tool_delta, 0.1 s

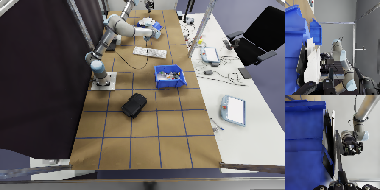R 55 845 1539, 4 7 100, 2 -100 7, 1. L 95 788 1818, 16 -7 -98, 4 -100 8, 35. Camera 1018, -1 87 49, 100 1 0

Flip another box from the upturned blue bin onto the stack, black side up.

R500510497500500500499 L498504489500500500501
